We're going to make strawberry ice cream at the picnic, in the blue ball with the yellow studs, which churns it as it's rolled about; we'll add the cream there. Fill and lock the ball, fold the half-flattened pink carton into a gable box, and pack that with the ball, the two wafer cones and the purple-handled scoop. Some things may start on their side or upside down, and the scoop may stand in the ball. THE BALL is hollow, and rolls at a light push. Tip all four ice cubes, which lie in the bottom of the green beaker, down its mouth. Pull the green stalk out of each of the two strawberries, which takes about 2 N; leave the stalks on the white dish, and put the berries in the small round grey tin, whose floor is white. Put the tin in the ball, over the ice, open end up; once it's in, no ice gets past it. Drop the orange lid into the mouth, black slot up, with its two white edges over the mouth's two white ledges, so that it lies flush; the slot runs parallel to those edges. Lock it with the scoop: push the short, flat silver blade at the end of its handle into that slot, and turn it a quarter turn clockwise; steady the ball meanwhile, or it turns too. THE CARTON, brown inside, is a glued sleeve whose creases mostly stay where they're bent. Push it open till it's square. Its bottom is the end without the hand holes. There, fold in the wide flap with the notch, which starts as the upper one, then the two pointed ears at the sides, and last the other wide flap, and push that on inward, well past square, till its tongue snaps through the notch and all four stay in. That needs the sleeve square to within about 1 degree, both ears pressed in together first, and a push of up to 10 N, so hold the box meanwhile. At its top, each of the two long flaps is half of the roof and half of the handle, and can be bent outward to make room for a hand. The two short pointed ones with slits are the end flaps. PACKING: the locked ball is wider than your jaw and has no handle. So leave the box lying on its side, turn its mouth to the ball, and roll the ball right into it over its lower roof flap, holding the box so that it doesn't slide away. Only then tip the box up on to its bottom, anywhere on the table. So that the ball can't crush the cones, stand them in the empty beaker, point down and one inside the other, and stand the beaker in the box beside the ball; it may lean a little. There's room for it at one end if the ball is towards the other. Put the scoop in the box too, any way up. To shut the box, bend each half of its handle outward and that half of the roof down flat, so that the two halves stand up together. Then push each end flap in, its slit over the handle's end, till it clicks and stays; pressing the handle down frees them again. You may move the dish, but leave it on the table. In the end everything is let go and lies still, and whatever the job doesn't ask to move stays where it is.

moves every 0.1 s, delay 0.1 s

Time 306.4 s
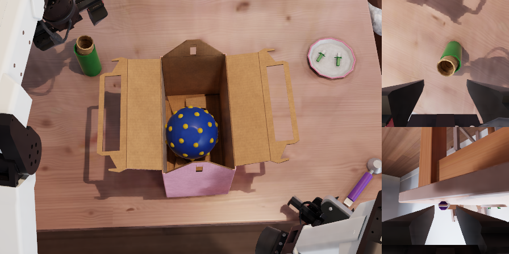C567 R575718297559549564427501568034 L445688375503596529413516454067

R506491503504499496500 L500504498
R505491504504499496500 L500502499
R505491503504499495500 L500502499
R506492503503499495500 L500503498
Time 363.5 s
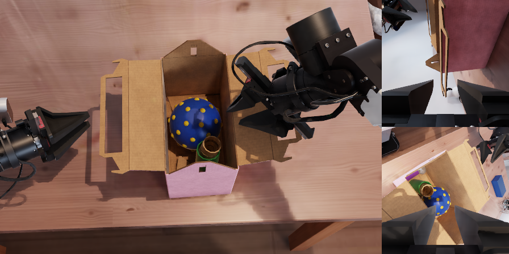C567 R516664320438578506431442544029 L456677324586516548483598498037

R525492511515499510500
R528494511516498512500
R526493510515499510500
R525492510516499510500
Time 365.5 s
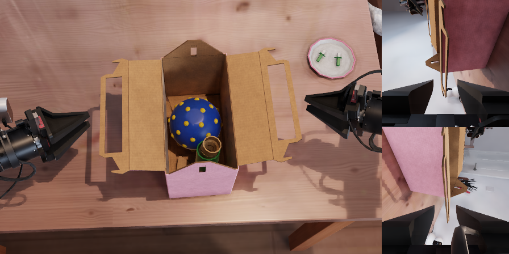C567 R549673330413531538468405505034 L456677324586516548483598498037

R500495502504499501500
R499495501504499501500
R499495501503499501500
R499496501
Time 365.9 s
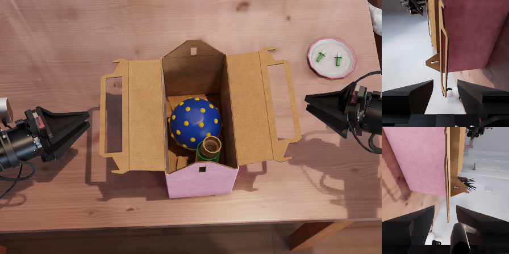C567 R549674330413531538468405504034 L456677324586516548483598498037

R499495501
R499495501
R499495501
R499495500
R499495501
R499495501
R499495500
R499495501
R499495501
R499495500
R499495500
R499495501
R499495501
R499495500
R499495500
R499495501
R499495501
R499495500
R499495501
R499495501
R499495501
R499495501
R499495501
R499496500
R500497500
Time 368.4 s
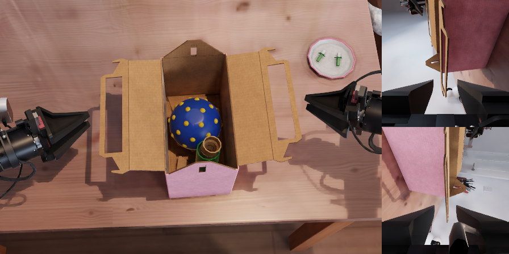C567 R549673330412530538469405503034 L456677324586516548483598498037

hold
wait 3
L509502504500500500494
L518503509500500500494
L520503511
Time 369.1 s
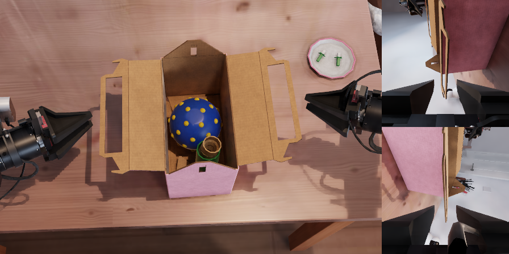C567 R549673330412529538469405502034 L459678325587516547483598499033

L517502511
L509502507500499499469
L503501504500499499469
L500500502500499500482
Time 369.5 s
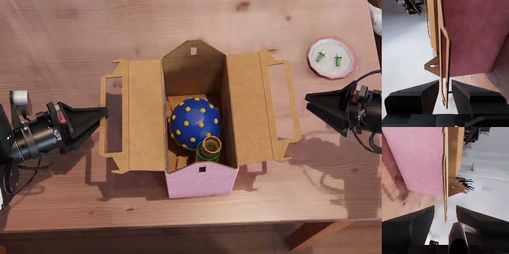C567 R549673330412529538469405502034 L464678328587515547483599499011

hold
hold
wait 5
L503491500499500504497
L506480500499500509497
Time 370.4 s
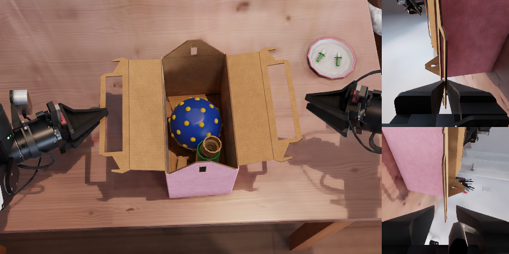C567 R549673330412529538469405502034 L464678328587515547483599500004

L508475499499500512497
L508478498498500514498
L511481499498500515499
L514482499498500515499
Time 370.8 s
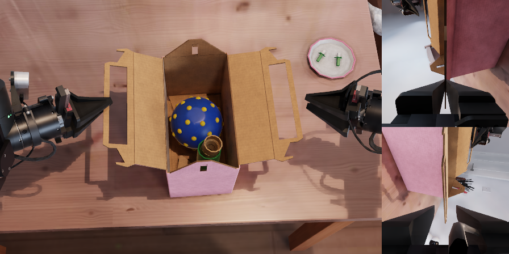C567 R549673330412529538469405502034 L468668329583529547467595499002

L518484499498499514499
L520486499498499514499
L523489500498500514499
L524492500498500515499
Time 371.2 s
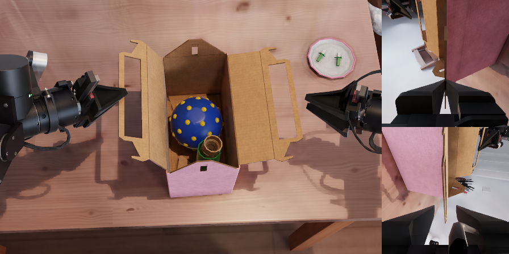C567 R549673330412529538469405502034 L476661329576545547450586498002

L526496500498500516499
L527499500498499518499
R491503504500500501495 L526504500498499519499
R482505508500500503495 L524507500498500519499
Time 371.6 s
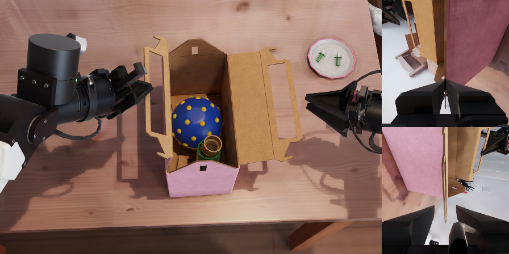C567 R548673330412529538469405501033 L486659329563562546431573497002

R480506511 L521510500499500520499
R483505512 L519512500498500520499
R491503509500502500470 L517515500498499520499
R497503505500502500470 L515516500498499520499
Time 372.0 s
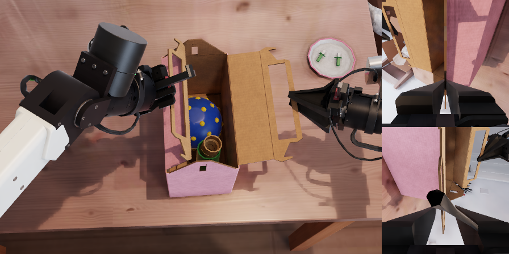C567 R541674333411526537472404500023 L495662330545577545415552496002

R500503503499502499483 L513517500498499521499
R500503502 L511518500498500521499
R500503502 L508518500498500520499
R500504502 L507518500498500520499
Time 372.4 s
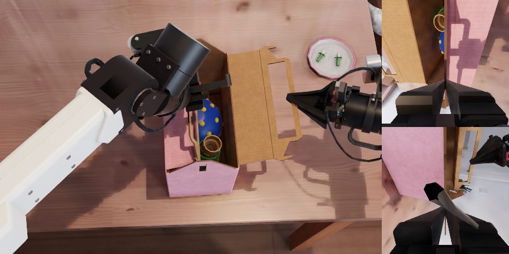C567 R541674333411526537472404500003 L500668330523587544404528496002

R496493502499502496498 L503513499499500513499
R492483501499502492498 L500508499499500505499
R487479501499502488498 L500502499499500501514
R485481501499502485498 L500502499499500501513
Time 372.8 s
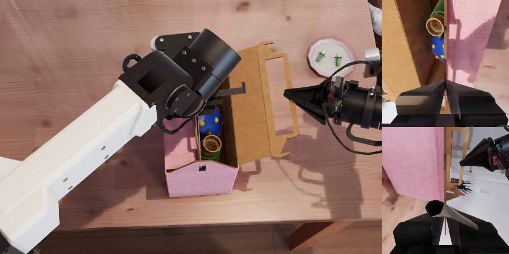C567 R538669333412530537467406499003 L502672330511590543401514496003

R482484501499502484498 L499491500499500500510
R481486500499502484498 L499480502
R478489500499502484498 L499471507500503494500
R476491500499502484498 L498470512499508490500
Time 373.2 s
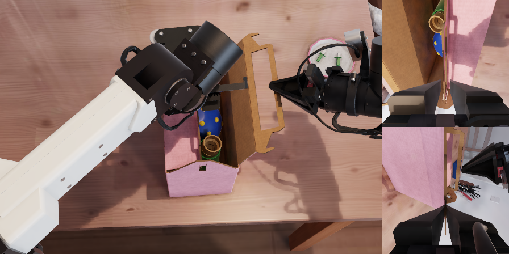C567 R530662333420547538449414498003 L502666330512589543401515496014

R474495501500502483498 L497478517499511486500
R473498501500502482498 L499485518500513484500
R473503501500501481498 L501493520501514482495
R474505501500501480498 L503496522502514482495
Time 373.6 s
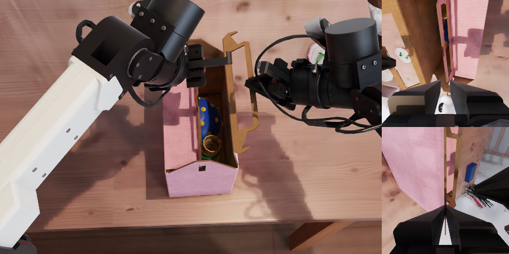C567 R522660332431561538433426498003 L500659335529587540404529505014

R477509501501501479498 L503496523502514482500
R479512500501502479498 L503495523502514481500
R481514501501502479498 L502497522502514481500
R483515501501501478498 L502498522502514482500
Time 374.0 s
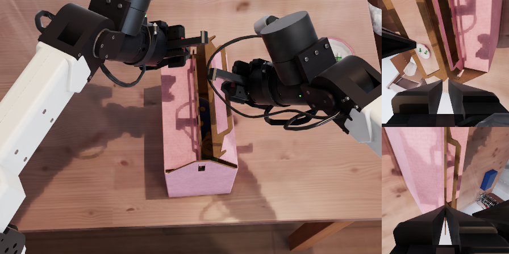C567 R512662332449577539416446496003 L499658343552577536415549519008

R486516501501501478498 L502497522502514482500
R488518501501501478498 L502496522502514481500
R491518501501502478498 L501496522503514481500
R493519501501502478498 L501496521503514481500
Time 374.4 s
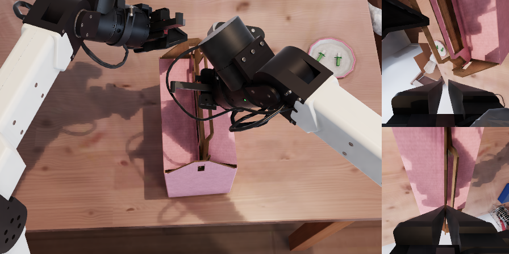C567 R505668331474588540404474495003 L498658352574562526433567532008

R497513501501501486498 L500496521503514481492
R500507501501501493498 L499496520502514481492
R502503501501501497514 L499504518502514481500
R502503501501501497512 L499512516502514481500
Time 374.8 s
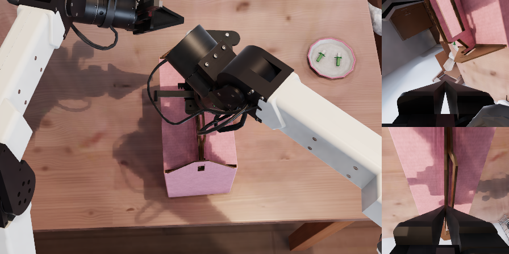C567 R504671331486590541401487495004 L497658360589543515455579542000

R502492501500501498508 L499520511502512485500
R502480501 L499523506503509488500
R504484485 L500520500503505493500
R507497469498501498500 L500518498503503496500
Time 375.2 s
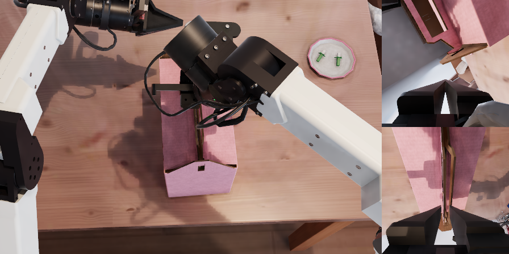C567 R503665331485590542401486494013 L497666364596529504472584546000

R507502462497501498500 L500516497502501497500
R506499464498502500494 L500507498502501497500
R507499464498502500494 L500499500502501497500
R507500464498502500500 L500495500502502497500
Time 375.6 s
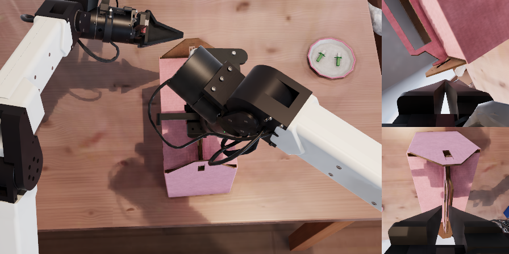C567 R505664317485591538401486493008 L497673363596528504473584547000

R507500464498502501500 L500496499501502498500
R506500464498502501500 L500497499
R506499467
R505500478499502500500
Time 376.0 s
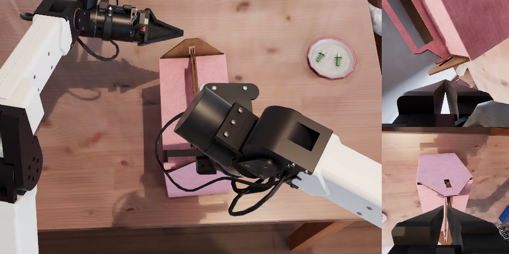C567 R507663303482592535402484492005 L497671363596528504474584548000

R505506485499502499495
R504511488499502499495
R503511489
R501510497
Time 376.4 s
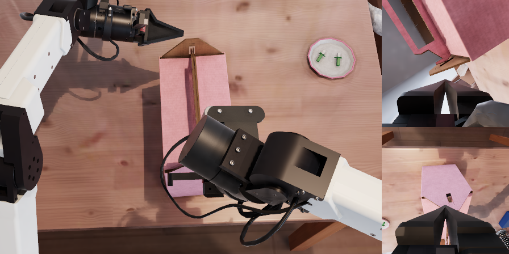C567 R509666296482593533402484492000 L497671363596527503475584548000

R500510502
R500510504
R501508504
R501508505
